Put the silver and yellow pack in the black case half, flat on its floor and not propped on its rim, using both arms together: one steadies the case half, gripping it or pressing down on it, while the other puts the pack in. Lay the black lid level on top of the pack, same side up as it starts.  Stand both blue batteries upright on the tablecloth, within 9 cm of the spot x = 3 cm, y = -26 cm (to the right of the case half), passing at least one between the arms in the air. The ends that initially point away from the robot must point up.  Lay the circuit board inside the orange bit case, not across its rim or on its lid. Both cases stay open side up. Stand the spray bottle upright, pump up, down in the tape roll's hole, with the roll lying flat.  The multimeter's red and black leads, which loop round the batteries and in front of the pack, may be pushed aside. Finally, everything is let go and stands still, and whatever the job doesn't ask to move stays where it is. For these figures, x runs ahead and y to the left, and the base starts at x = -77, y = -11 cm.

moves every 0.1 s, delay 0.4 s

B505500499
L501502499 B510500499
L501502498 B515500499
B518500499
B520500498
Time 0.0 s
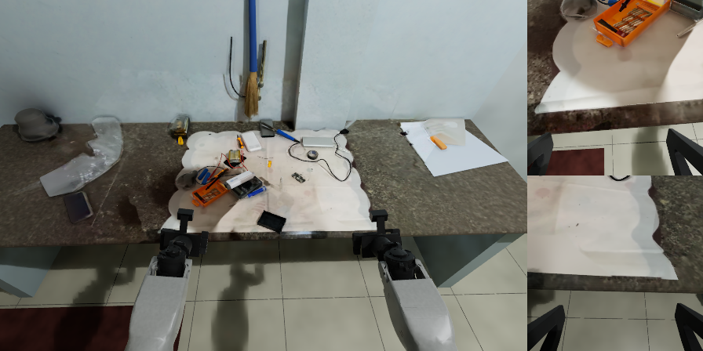C546 R587684361505561579599489503089e581654210 L442685362490563577599517499090e451654211 E500547

B520500498
B520500499
B520500499
B520500499
B520499499
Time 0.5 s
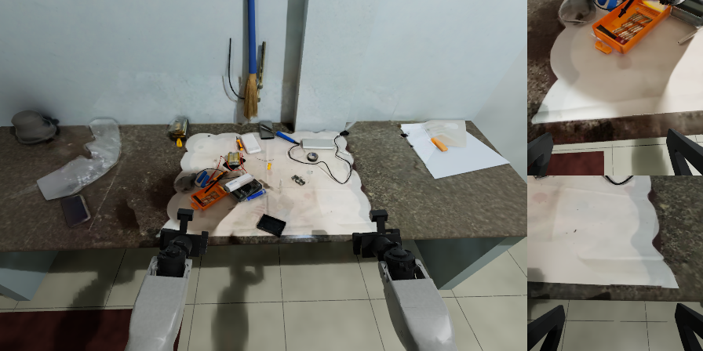C547 R585685362505561579599489502089e578655210 L440686363490563577599517499090e448655212 E500547

B520499498
B519499498
B519499498
B519499499
B520499499
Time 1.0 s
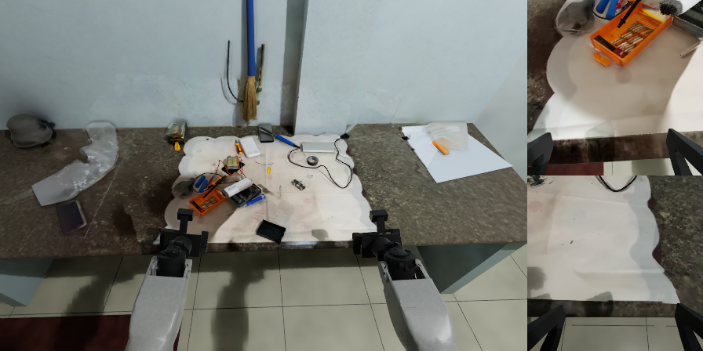C546 R583680359505561579599489503089e577651207 L438682360490563577599517499090e447650209 E500547

B520499499
B520499498
B520499498
B520499498
B520499499
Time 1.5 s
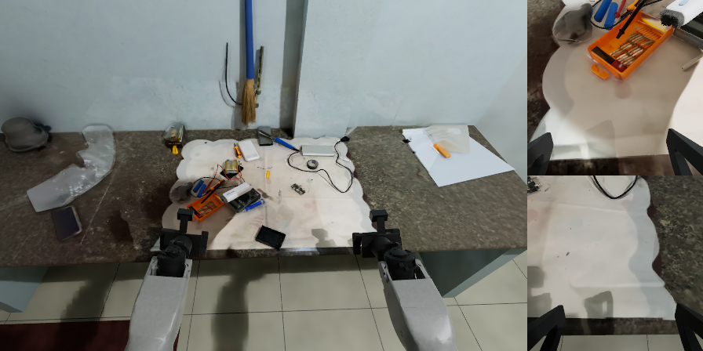C546 R586682363504561579599489504089e581652212 L441683363489563577599517500090e451651212 E500547

B520499499
B520498499
B520498498
B519498498
B519499499
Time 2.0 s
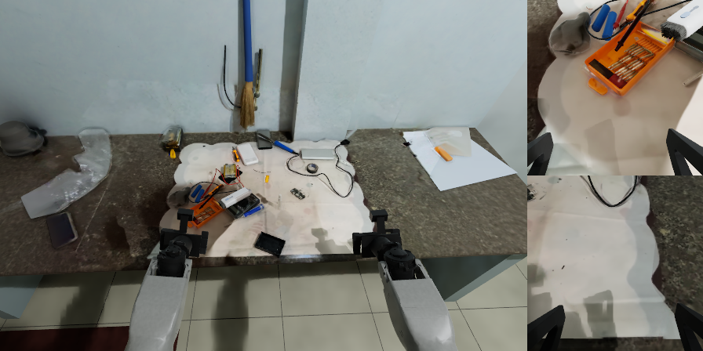C546 R585682363505561579599489502089e578652211 L440684365490563577599517499090e448652213 E500547

B519499499
B520499499
B520499498
B520499498
B520499498
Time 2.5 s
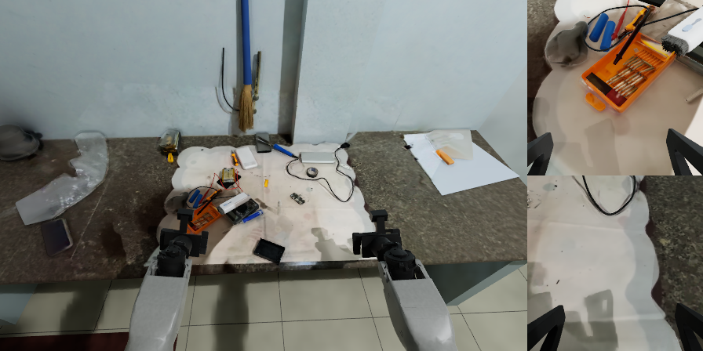C547 R584684362505561579599489503089e577654211 L439686364490563577599517499090e448654212 E500547

B520498499
B520498499
B520498499
B520499498
B520499498
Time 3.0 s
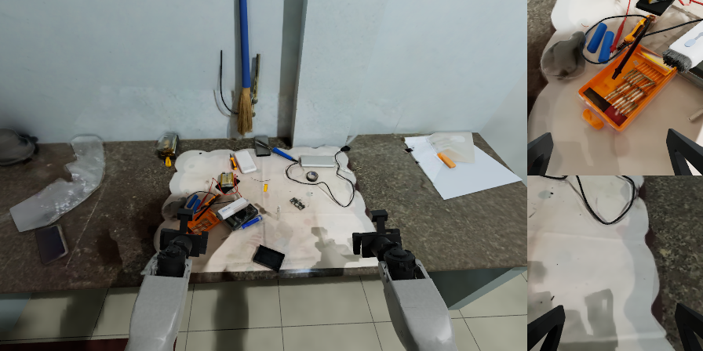C546 R586683362505561579599489503089e580653211 L441684364490563577599517499090e450653212 E500547

B519499499
B519499499
B519499499
B520499498
B520498498
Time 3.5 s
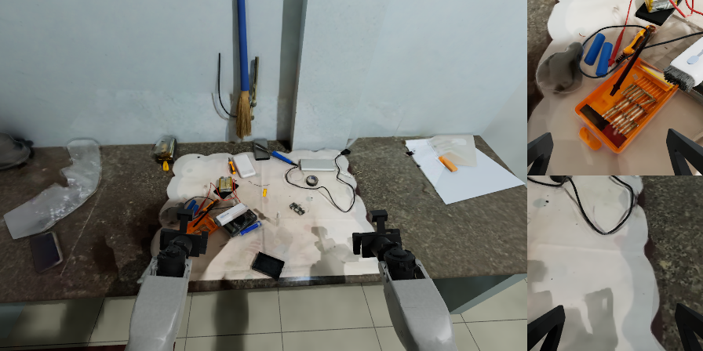C547 R590684361504561579599489503089e584654210 L445685361489563577599517500090e455654210 E500547

B520498499
B520498499
B520499499
B520499498
B520499498
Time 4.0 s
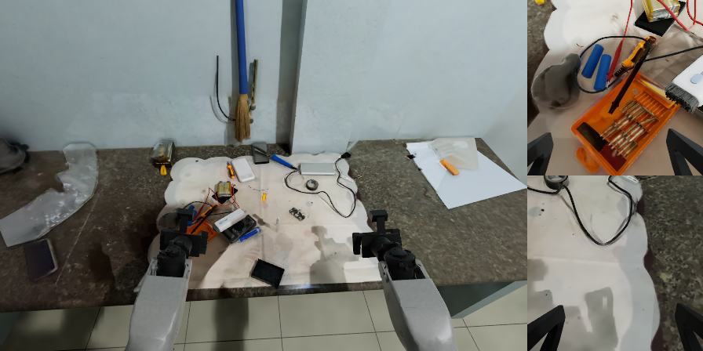C546 R587683363505561579599489502089e580654212 L442685365490563577599517499090e450653213 E500547

B520499498
B520499498
B519499499
B519498499
B519498499
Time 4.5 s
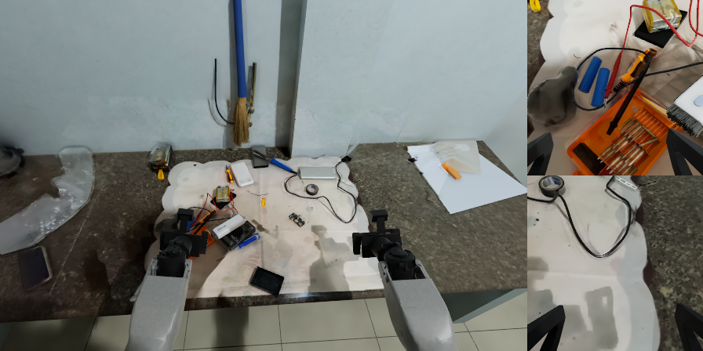C546 R588682361506561579599489501089e580652210 L443684364491563577599517498090e450652213 E500547

B520498499
B520499498
B520499498
B520499498
B520499499
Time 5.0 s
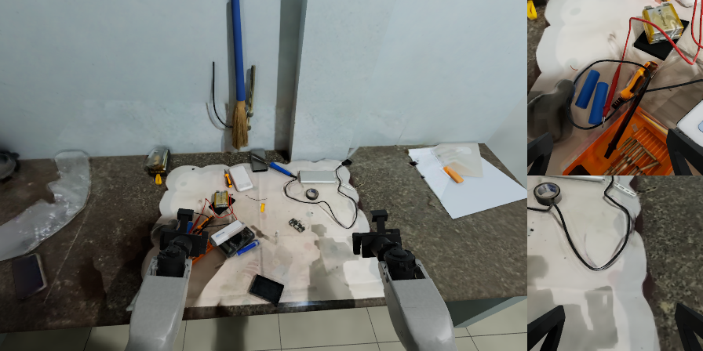C547 R586685362504561579599489504089e581655210 L440686361489563577599517501090e452655209 E500547

B520499499
B520499499
B520498499
B520498498
B520498498
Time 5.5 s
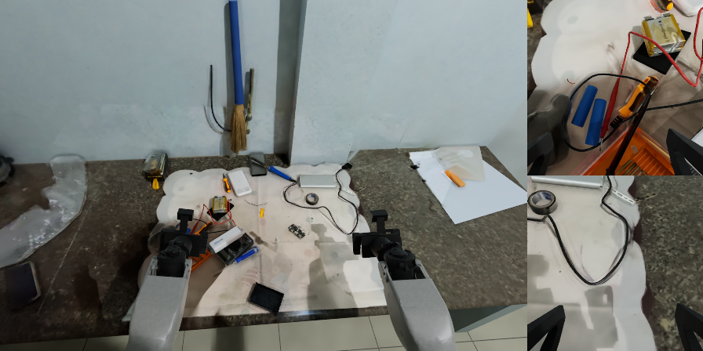C546 R585683365503561579599489504089e581653213 L440684363488563577599517501090e451653212 E500547

B520499498
B520499499
B519499499
B519499499
B519499498
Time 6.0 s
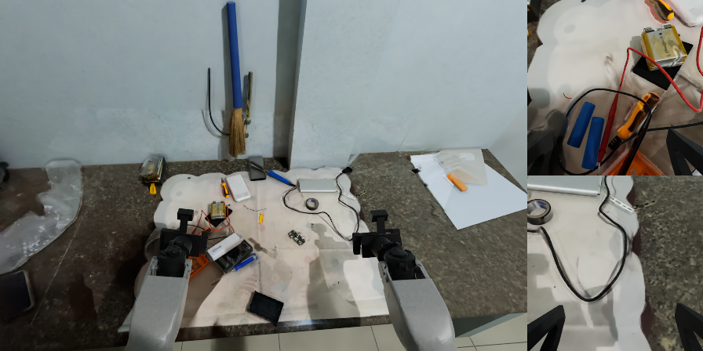C546 R582684360506561579599489501089e573654208 L437686363491563577599517498090e443654212 E500547

B520499498
B520498498
B520498499
B520498499
B520499499
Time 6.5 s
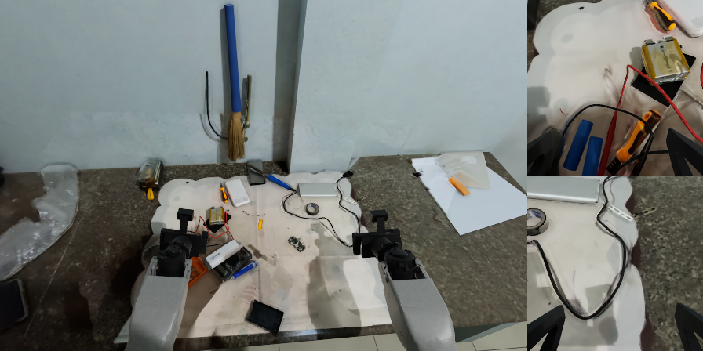C546 R586682360505561579599489502089e579652208 L441683362490563577599517499090e449652210 E500547

B520499498
B520499498
B520499499
B520499499
B520499499
